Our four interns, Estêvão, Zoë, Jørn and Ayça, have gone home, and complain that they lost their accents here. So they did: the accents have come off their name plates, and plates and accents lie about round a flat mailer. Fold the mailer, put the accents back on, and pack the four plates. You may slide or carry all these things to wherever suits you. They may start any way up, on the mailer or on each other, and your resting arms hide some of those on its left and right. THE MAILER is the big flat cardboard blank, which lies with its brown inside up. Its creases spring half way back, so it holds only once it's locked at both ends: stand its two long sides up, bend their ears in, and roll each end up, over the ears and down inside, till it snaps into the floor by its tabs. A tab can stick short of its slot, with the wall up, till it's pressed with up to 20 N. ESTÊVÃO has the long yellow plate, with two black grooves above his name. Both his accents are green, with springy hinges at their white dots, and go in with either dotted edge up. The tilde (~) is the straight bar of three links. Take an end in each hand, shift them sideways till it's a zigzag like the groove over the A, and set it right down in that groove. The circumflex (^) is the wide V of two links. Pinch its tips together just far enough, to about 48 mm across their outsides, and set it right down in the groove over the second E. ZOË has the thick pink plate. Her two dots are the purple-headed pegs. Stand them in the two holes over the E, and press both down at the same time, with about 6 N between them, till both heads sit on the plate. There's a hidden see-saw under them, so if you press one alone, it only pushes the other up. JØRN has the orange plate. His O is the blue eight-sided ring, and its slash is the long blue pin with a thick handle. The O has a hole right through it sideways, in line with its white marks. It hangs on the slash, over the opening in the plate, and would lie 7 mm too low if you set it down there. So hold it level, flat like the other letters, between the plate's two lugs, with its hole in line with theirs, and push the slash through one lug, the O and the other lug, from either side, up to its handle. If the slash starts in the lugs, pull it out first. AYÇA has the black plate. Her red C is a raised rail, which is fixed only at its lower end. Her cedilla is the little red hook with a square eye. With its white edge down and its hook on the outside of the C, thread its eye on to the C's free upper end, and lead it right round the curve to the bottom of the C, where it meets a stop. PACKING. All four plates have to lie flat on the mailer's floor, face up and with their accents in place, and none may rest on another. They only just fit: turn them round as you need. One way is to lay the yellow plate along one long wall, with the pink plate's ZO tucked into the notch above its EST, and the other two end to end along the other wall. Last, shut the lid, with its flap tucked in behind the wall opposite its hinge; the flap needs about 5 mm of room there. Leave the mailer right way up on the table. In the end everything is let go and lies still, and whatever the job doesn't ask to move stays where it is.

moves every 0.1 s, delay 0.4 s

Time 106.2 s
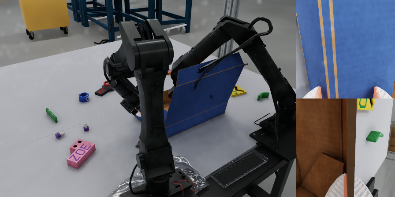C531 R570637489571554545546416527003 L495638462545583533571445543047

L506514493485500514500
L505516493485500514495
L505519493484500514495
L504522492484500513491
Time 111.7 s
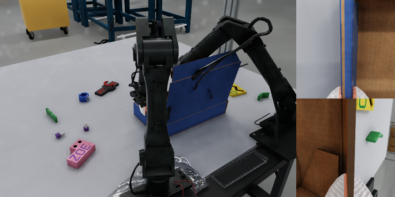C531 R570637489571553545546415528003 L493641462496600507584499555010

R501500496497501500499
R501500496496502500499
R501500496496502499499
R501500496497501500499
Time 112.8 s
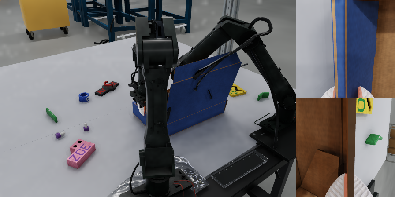C531 R570637490571553547546415526003 L493642463496600509584498555020

R500500495496501500499 L503521492495500499500
R500500495496501499499 L503521490495500499500
R500500496496501499499 L504521490495500499500
R501500496496501499499 L504521489495500499500
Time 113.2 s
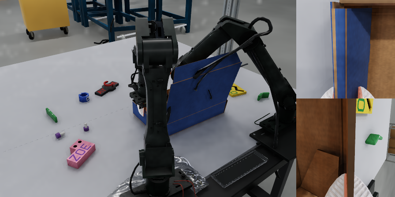C531 R570637490571553547546415526003 L492644464495599511584498555020

R500500496496501499499 L504518489495500499500
R500500496496501499499 L504515489495500499481
R500500496496501499499 L504513489495500499481
R500500496496500499499 L506512490496500498492
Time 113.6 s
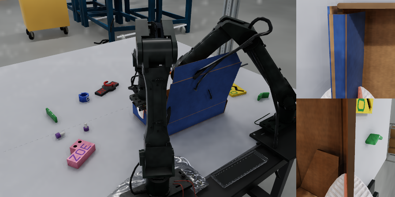C531 R570637490571553547546415526003 L492646464495599511584498555020

R500501495496500499499 L506512490496500497493
R500501496496501499499 L506512490496500498493
R501501496496501499499 L507512490496500498493
R500501496496501499499 L507512490496500497493
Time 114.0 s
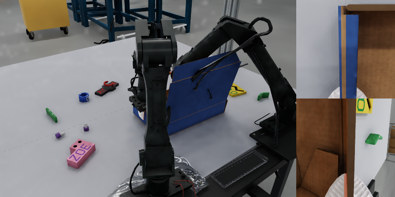C531 R570637490571553547546415526003 L491648464493599510584500555008

R500501496496501499499 L506512490496499497493
R500501496496501499499 L506512490496499498493
R500501496496501500499 L506512490496500498493
R500501496496501499499 L506512490496500498493
R500501496496500499499 L506512490496500497493
R500501495496500499499 L506512490496499497493
R500501496496501499499 L506512490496500498493
R501500496496501499499 L507512490496500498493
R501501496496501499499 L506512490496500498493
R500501496496501499499 L506512490496499498493
R500501496496501499499 L506512490496499497493
R500501496496501499499 L506512490496499497493
R500501496496500499499 L506512490496500498493
R500501496496500499499 L506512490496500498493
R500501496496501499499 L506512490496500498493
R500501496496501499499 L506512490496500497493
R500501496496501500499 L506512490496499497493
R500500497498500500499 L503506495498500499493
R500500499500499500499 L500500500500500500493
R500500499500500500529
R500500500500500500529
R501500500499500499517
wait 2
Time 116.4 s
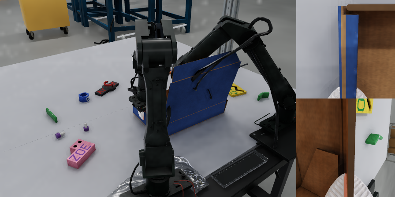C531 R570637490571553547547415525008 L491648464493599510584500555008

hold
hold
hold
R499498499496499501500
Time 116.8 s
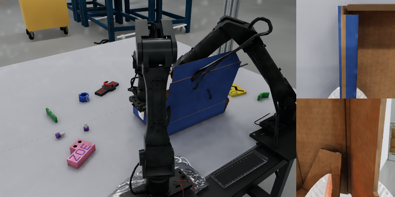C531 R570637490570553547548415524030 L491648464493599510584500555008

R498496498495499503500
R494492496491499509508
R490487494488499514508
R490484493485500517510
R492484492483500517506
R496487494482500517507
R499489495481499517500
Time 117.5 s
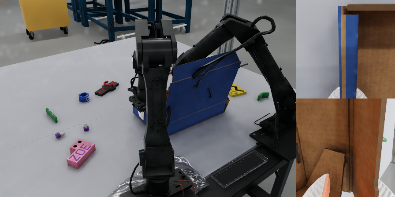C531 R568636490566559547552419528035 L491648464493599510584500555008

R507492499481498516500
R512495501481497515500
R515497503481496515500
R515499503481496516500
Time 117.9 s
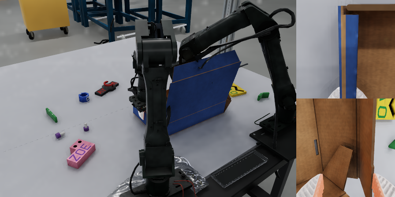C531 R563630489549578538570438537046 L491648464493599510584500555008

R516500503481495516500
R515500502480494517500
R513500502480494518500
R511500501481493519500
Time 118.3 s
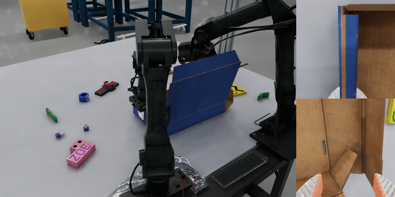C531 R565626493528593525582463544047 L491648464493599510584500555008

R510502501481493520500
R510503501481492521500
R509505503481492522500
R507506504482491524500
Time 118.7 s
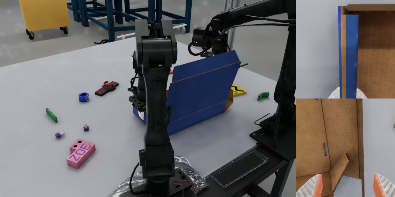C531 R569624498511599513587484547047 L491648464493599510584500555008

R506507505483491525500
R505507506483491526500
R504508507483492526500
R503509508483492527500
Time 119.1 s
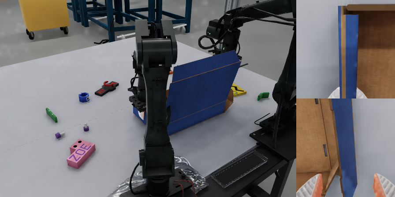C531 R574624504491600498588509547047 L491648464493599510584500555008

R500511506484492528500
R496511507486493529500
R492506503491494524500
R491505501494495521500
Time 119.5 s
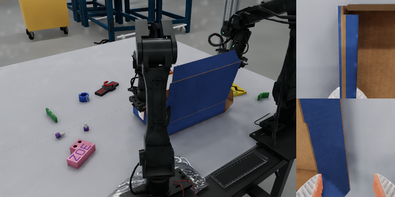C531 R580628510468593481582537543047 L491648464493599510584500555008

R490504499496497518500
R493507499495498516500
R494508498494499514500
R495508497494499513500
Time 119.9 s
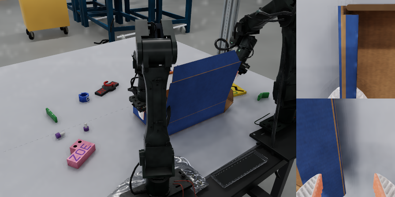C531 R582632512454583469573555540047 L491648464493599510584500555008

R495506497495500511500
R495506497496500511500
R495507497495500511500
R496508496495500510500
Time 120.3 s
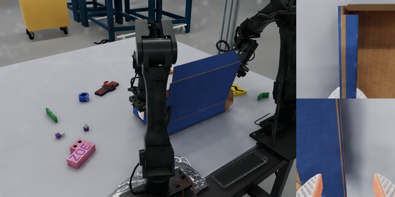C531 R581635512446576464565565539047 L491648464493599510584500555008

R496505496496501509500
R496501497498501507500
R496501496497501506500
R496501495497501506500
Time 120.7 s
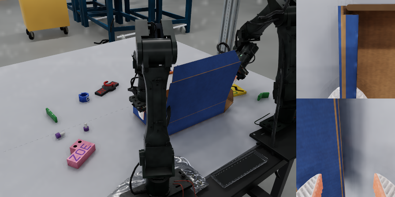C531 R581637512442572462562569537047 L491648464493599510584500555008

R496501496497501506500
R497501496497501505500
R497501495497501505500
R497502496497501505500
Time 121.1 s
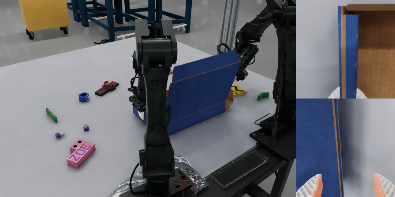C531 R581637513441571462561570537047 L491648464493599510584500555008

R497502496497501505500
R497502496497501505500
R497501496497501505500
R497501496497501505500
R498501496497501504500
R498502496497501504500
R498502496498501504500
R498502496498501503500
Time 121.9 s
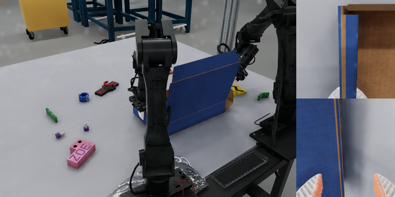C531 R580637513440570462559571537047 L491648464493599510584500555008

R499501496497501503500
R499501496497501503500
R498501497498501503500
R498501497498501503500
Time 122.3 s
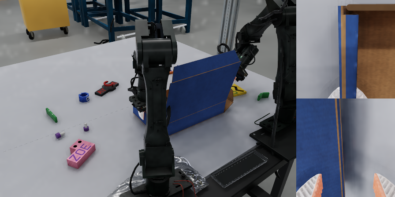C531 R580637513440570461559572537047 L491648464493599510584500555008

R498501497498501503500
R498501497498501503500
R498501496498501503500
R496501495498501503500
R494502495497501503500
R489502493497500503500
R484502492497500503500
R481503490496501502500
R479503488495501502500
R480502487495502502500
R480501487495502502500
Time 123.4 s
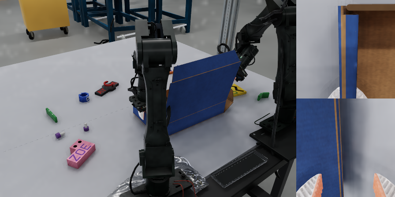C531 R579638513439570463558572538047 L491648464493599510584500555008

R481499485495502502500
R481497485495502502500
R480495483496501502500
R480494483496501502500
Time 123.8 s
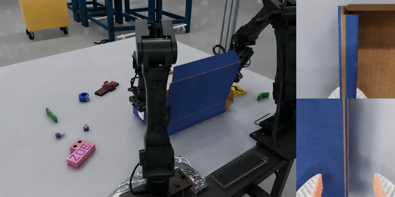C531 R574640512439570462558572539047 L491648464493599510584500555008

R480494483496501502500
R481494483496502502500
R481495483496502502500
R481495482496501502500
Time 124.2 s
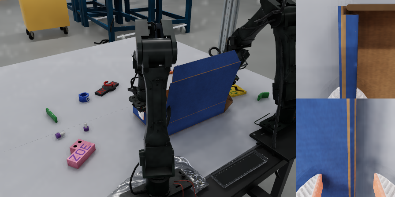C531 R569641509439570462558572538047 L491648464493599510584500555008

R482495482496501501500
R483495482497501501500
R485496483498501498500
R487496484499502496500
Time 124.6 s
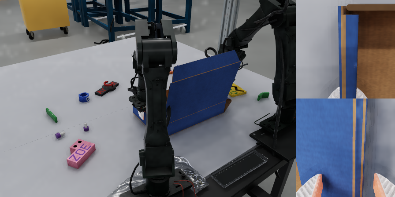C531 R564640506439570462558572539047 L491648464493599510584500555008

R488497485502501492500
R490498486503501489500
R492499487505501487500
R493500489506502486500
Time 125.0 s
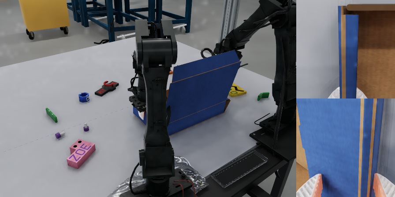C531 R560641504441572464560569540047 L491648464493599510584500555008

R495501491507502485500
R495501493507502485500
R497501494508502484500
R498502496509502484500
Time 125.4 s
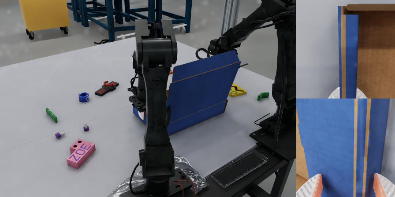C531 R558641502450581470568558545047 L491648464493599510584500555008

R499502498510502483500
R499501498510502483500
R500502499511502483494
R500503500511502483494
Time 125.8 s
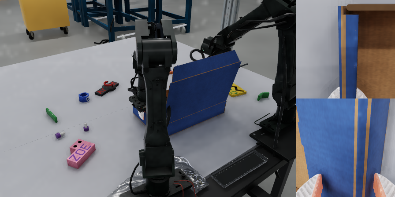C531 R556642501466592479577540550047 L491648464493599510584500555008

R500507500509502484492
R500509501509502486494
R502512501507502488486
R503513500505502491489
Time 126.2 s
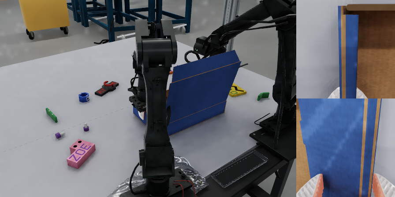C531 R557642501483598491582519554043 L491648464493599510584500555008

R502513499503501493494
R500511498501501495500
R502510499500501497482
R503509500500501498482
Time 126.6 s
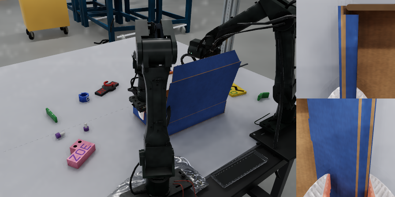C531 R558644502496600500584503554028 L491648464493599510584500555008

R504509500499501499492
R503509498
R502509496498501500488
R501509496498501500488
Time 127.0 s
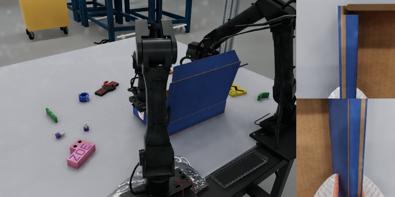C531 R559646503501600503584498554013 L491648464493599510584500555008

R500509495498501500492
R500509495498501500493
R500509495498501500493
R500509495
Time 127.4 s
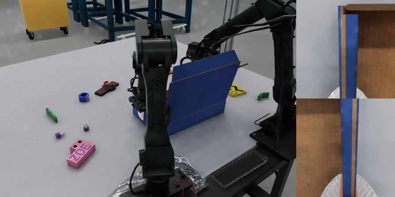C531 R559646503501600503584498554009 L491648464493599510583500555008

R500509495
R501509495
R501509496
R501509496
R501509495
R501509495
R501509495
R501509495
R501509495
R501509496
R501509496
R501509495
R501509495
R501509495
R501509495
R501509495
R501504498 L502499498
R501500501500500500493 L504499496
L506500491500501500493
L508500486
R501500497 L510500480
R502500493 L513500475
R506500485 L515500472498503500493
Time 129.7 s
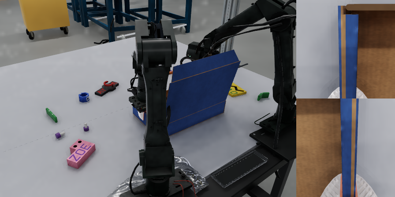C531 R559646503501600503584498554009 L491648464493599510583500555008

R511501478500504500493 L516500470497504500493
R514500474500505500493 L516500469497505500493
R513500472500505500493 L514499470497505500493
R512499472501505500493 L512498473498505500493
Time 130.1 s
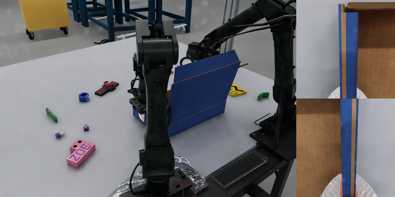C531 R560646502500600503582499557009 L493648460493599513582498558008

R512498473501505500493 L511497475498504501493
R511498475501504500493 L510497479499504501493
R510497477501503500493 L509497481
R508498481 L507497484
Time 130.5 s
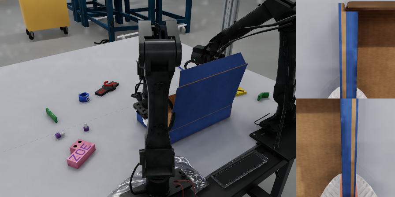C531 R564646493501600502583499555009 L496649453494599511583499556008

R506497483 L506496486
R504497487 L505496489
R503497490 L504496490
R501497493 L503496492
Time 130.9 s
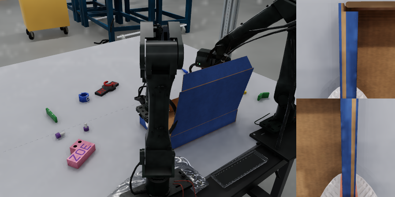C531 R568646486501600502585498553009 L499649448493599511585500553008

R501497495 L503496493
R500497496501500501538 L503496494499499499538
R500497496501500501538 L503496495500499499538
R501497497501500501523 L502496495500499500523
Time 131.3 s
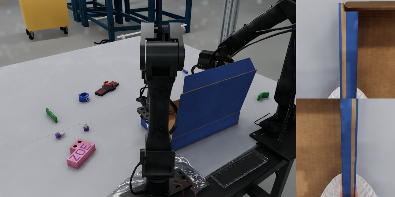C531 R569646484501600502585498552009 L499649446493599511585500552008

R502498497 L501496494
R502498497 L500496494
R502497497 L500496494
R501497497 L500496494
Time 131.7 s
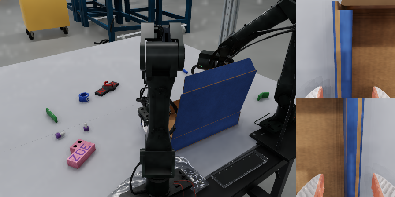C531 R569646483501600502585498552045 L500649446494599511585499552044

R501497497 L500496494
R495487500502500503500 L499493493
R489476503503500506500 L499490492498499501500
R489468503503499506500 L499484493
R490465503503499505500 L498478497
R494466501502499503500 L498470505
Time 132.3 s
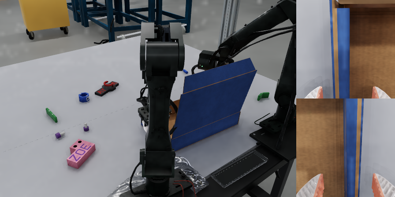C531 R569646483500600502586498552045 L500649446494599511585499552044

R496467500502499503500 L498465508505499501500
R496469500502499503500 L498467508504499501500
R496470500502499503500 L498470506503499501500
R497476499 L498475506503499501500
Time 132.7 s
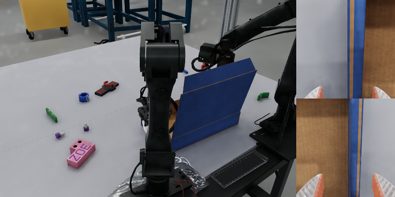C531 R567639484497600504586500552045 L500645442494600506585502552044

R498480499501499501500 L498477505503499501500
R500488498 L498482505503499501500
R501494498500499500500 L498486506503499501500
R503498497500500498500 L498488505503499501500
